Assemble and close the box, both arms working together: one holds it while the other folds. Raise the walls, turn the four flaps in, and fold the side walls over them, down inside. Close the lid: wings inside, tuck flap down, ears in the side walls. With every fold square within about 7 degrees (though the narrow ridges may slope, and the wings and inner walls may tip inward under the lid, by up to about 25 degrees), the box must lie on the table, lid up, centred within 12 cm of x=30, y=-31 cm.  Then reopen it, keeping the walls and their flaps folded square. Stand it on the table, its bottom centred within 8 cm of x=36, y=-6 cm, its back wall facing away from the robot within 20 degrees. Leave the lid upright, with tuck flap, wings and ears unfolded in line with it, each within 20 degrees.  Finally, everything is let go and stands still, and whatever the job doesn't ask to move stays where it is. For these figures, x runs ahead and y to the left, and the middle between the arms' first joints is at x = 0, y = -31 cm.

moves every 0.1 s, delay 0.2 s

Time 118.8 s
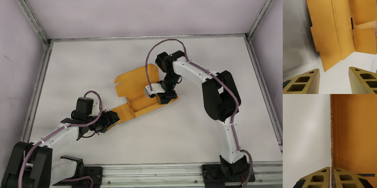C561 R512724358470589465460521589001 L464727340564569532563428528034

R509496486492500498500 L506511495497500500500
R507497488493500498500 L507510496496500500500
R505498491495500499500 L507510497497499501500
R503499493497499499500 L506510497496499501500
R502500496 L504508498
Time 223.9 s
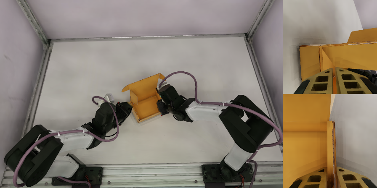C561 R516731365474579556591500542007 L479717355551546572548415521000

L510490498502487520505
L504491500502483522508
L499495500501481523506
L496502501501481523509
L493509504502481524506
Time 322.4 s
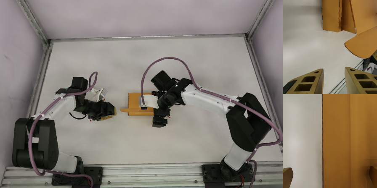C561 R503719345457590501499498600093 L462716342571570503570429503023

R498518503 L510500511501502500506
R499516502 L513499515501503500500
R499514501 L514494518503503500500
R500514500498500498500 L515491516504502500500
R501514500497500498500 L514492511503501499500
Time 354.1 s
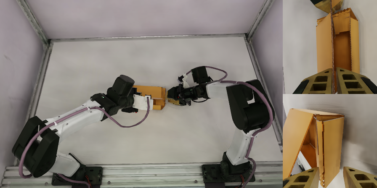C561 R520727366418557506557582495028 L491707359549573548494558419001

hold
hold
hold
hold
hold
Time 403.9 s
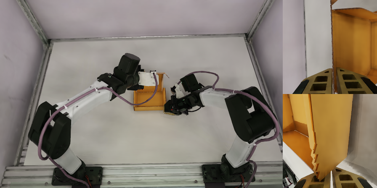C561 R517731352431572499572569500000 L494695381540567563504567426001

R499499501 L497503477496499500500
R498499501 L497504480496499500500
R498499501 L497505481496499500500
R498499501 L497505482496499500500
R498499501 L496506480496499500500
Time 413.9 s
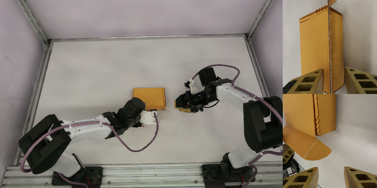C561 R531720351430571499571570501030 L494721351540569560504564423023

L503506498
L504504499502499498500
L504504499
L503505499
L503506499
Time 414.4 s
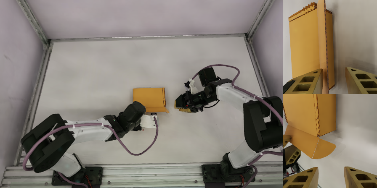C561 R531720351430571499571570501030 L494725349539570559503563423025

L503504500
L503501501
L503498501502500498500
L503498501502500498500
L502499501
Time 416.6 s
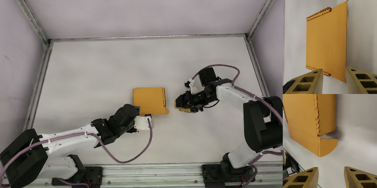C561 R531720351430571499571570501030 L489713344542565563508567426025

L490499499478487490500
L495493500477486487500
L496495499476486486500
L496497497475486486505
L496499496475486486505
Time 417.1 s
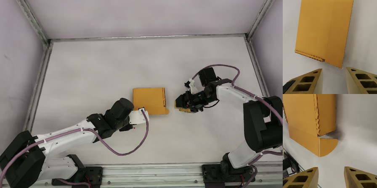C561 R531720351430571499571570501030 L483715345537574556525550417025

L496498496474486486500
L497496496475486486500
L497495496475486485500
L498495495475486485500
L497495495474486485500
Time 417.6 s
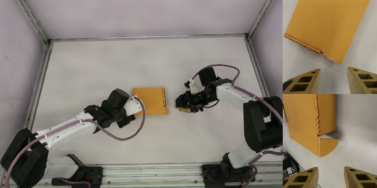C561 R531720351430571499571570501030 L480716347538581544548523416030

L498494496474486485500
L498493495474486485500
L498493494475486485500
L498492494475487484500
L498492494475486484500
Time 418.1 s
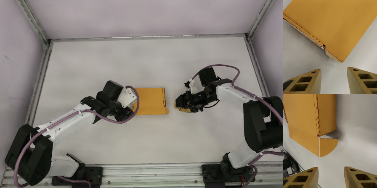C561 R531720351430571499571570501030 L477717348542585532567494426030

L499491495475486484500
L500490494475486484500
L500490494474486483500
L499489495474486483500
L499489495474486483505
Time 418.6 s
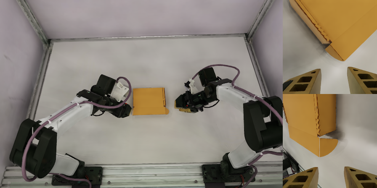C561 R531720351430571499571570501030 L474717350550584520578467447030

L500488494475486483505
R497503500 L500487494475486482500
R494505501 L500487494475486482500
R492507502 L500486496475486482500
R489509503 L500485496475486482500
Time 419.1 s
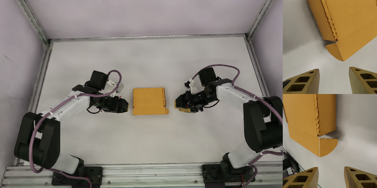C561 R531720351430571499571570501030 L472718351559580511580445475034

R490511504500500500505 L508493497481490485500
R491511504500501500505 L514500497487495489500
R494510504 L517504497491499491500
R494509504 L517505498495500492500
R496509502 L514501496496501493500
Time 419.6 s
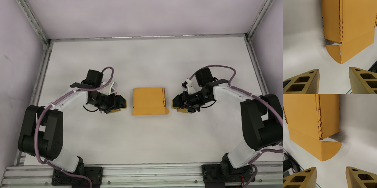C561 R528721352429571498571571500034 L471720352566575506575434500034

R496510501 L513501495497502494500
R497510501 L512500496497502494500
R496511501 L512503494496502494500
R496511501 L511504493496502495500
R496511501 L510503493496502495500
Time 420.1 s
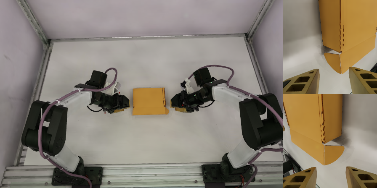C561 R526722352429570499570571500034 L474722354567574507574432501034

R497511501 L510502494497502495500
R498510501 L508501494497502495500
R498509500 L507500494497502495500
R499509500 L505498493496502496500
R499509500 L505497492496503496500
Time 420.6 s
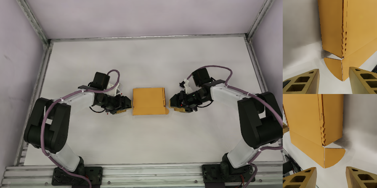C561 R525722353429570498570571500034 L477725354568573507573432502034

R500509499 L505497491496503496500
R501507499 L505497492496503496500
R502505498 L504496492496503496500
R501502499 L503497493497502497500
L502498495498502498500
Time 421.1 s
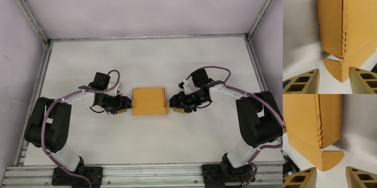C561 R525724353429571499571571500034 L477725354569572506572431502034

L501498497
L500499498
hold
hold
hold
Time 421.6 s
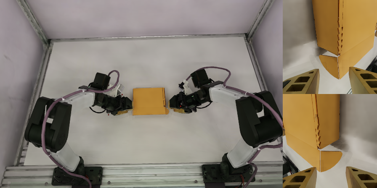C561 R525725353430571499571570500034 L478725352571570503570429503034

hold
L500499502
L500499502
L500499502
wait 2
R496502500500499500500 L503501500
R492505501500498500500 L506502499
R489506501 L509504499
R488507503 L509505500
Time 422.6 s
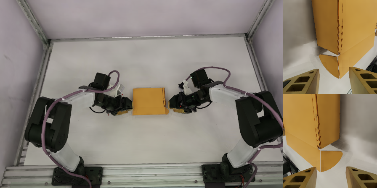C561 R524725352430571498571570501034 L478725352571570502570429502034

R491503505 L506505503500497500500
R492502506 L504505504500496500500
R492501506 L503506504500496501500
R493502506 L503506503500497501500
R493502505 L502507502
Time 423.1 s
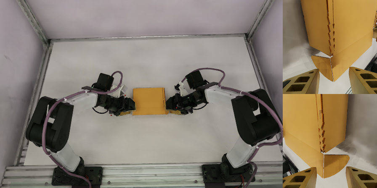C561 R521726351430571496571570501034 L481725351572570501570428501034

R493501506 L502507503500497501500
R493500506 L502506503501497501500
R494500506 L502506503501497502500
R496500507 L500506502500497502500
R498500507 L498507503500497502500
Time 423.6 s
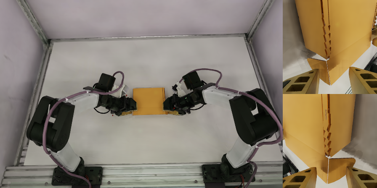C561 R518727351430571496571570501034 L483725351572569501569428501034

R498499507 L497507503500497502500
R498499507 L497507503500497502500
R498499506 L497506503500497502500
R498499506 L498505501
R498498506 L498504500
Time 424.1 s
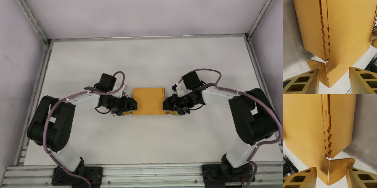C561 R518727351430571496571570501034 L484725352572569502569428502034

R498497505 L499502500
R499497504
R499498502
hold
hold
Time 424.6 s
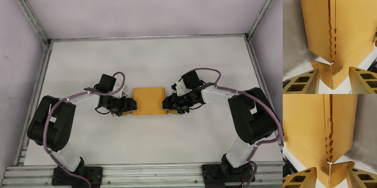C561 R517727353430571497571570501034 L483726352571570503570429503034

hold
R499499500
R498499500 L501500500
R497499500
R496500500 L502500500
R497500500 L502500500
R497500500 L502500500
L502500500
L502499500
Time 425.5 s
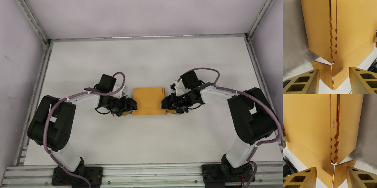C561 R516727352430571497571570502034 L483726352571570503570429503034

hold
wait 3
L501500500
R499501500 L502500500
L502500500
R498500500 L502500501
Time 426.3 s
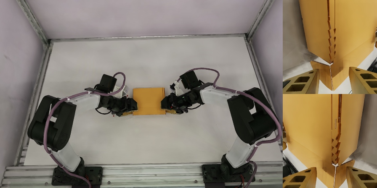C561 R516727353430571498571570501034 L484726352571570503570429503034

hold
hold
hold
hold
hold
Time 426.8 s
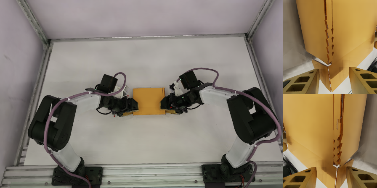C561 R515727353430571497571570501034 L484727352571570503570429503034

R502500500 L498500500
R504500499 L496500500
R506500498 L494500498
R508500496 L492500497
R507500496 L493500496
R507500495 L494500495
R507500495 L495499496
R507500495 L495498497
R507500495500499500495 L495498497501501500495
R507500495500499500495 L495497498501501500495
R506500495499499500495 L497496499501501499495
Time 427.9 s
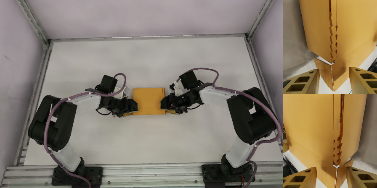C561 R515727353430571498571570502034 L484727351571571502570429503034

R504500494499499500495 L498496498501500499495
R502498495499500500495 L499496497500500499495
R501498495 L500496498
R500497497 L501497500
R500497498
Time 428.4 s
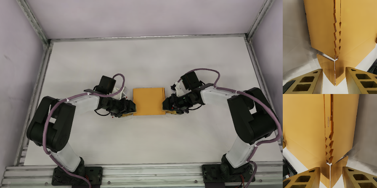C561 R517728352430572498572570502025 L483727350571571503571429502025

hold
R499500499 L502500501
R499502500 L502501501
R499503500 L502502501
R499504500 L501502501
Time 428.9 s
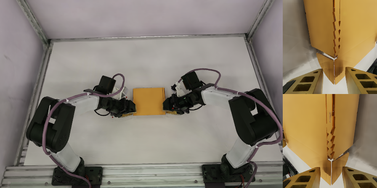C561 R517727351430572497572570502025 L482727350571571503571429502025

R499504500 L502503501
R499504500 L502504501
R499504501 L502504501
R498504501 L502504501
R498503502 L502504501
R498503502 L502504501
R498503502 L502504501
R498502502 L501504500
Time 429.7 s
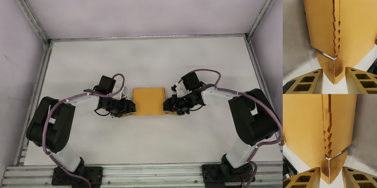C561 R517728351431572497572570502025 L482727350571571503571429502025

R498502502 L500504499
R499502501 L500504499
R499503501 L500503499
R499503500 L500502499
R500503499
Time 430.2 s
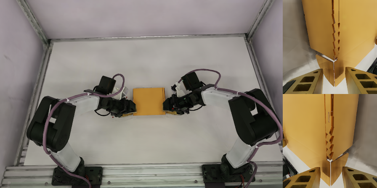C561 R517728352430571498571570502025 L483727351571570503570428502025

hold
hold
hold
R500501500 L500501500
R500502500 L500502500
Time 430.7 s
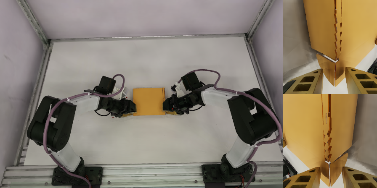C561 R517728352430571498571570502025 L483728350571570503570429502025

R500503500 L500502500
R500503500 L500503500
R500502500 L500502500
R500502500 L500502500
hold
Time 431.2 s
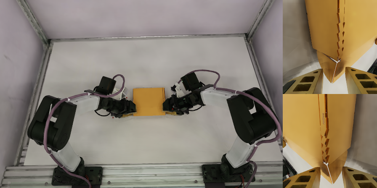C561 R517729352430571497571570502025 L483728350571570503570429503025

hold
hold
hold
hold
R500502500 L500502501
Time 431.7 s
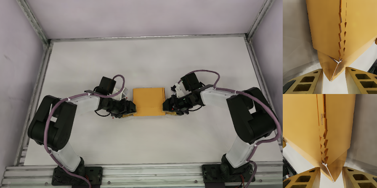C561 R517729352430571497571570502025 L483729350571570503570429502025

R501503500 L500503500
R501504500 L500504501
R501504500 L499504501
R501503501 L500503502
R500503502 L500502502
R500502502 L499501502
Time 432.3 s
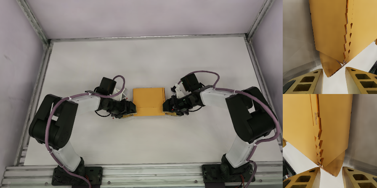C561 R517731351430571497571570501025 L483730350571570502570429503025

R501501502
hold
hold
hold
hold
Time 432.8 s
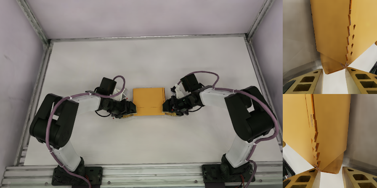C561 R517731351430571497571570501025 L483731351571570503570429503025

hold
hold
hold
hold
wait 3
R502497499 L498498498
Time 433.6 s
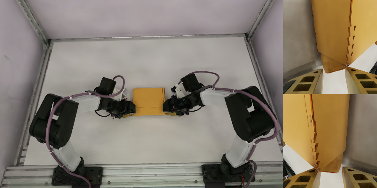C561 R517731352430571497571570501025 L483731351571570503570429503025

R504494497 L496495497
R507491495 L495490497
R511487493500499501500 L495485498
R512482489 L495479500
R511477487 L495474504
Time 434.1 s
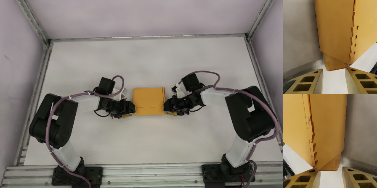C561 R518731352430571498571570502025 L482731351571570503570429503025

R503476485500499500515 L498473517502501499505
R497477484499499500515 L500476528503501499505
R496484485498499499509 L501482522
R493488487497500499515 L501493518
R490490488496500499515 L501499512497501501500
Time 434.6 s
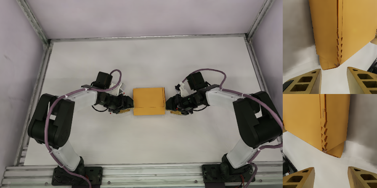C561 R521726351429570500570571504039 L480725356572570505570428501029

R489490490497500499508 L502498516
R490489493 L502495516
R493489496 L502494510
R493490498 L502495508
R491491499 L503497507
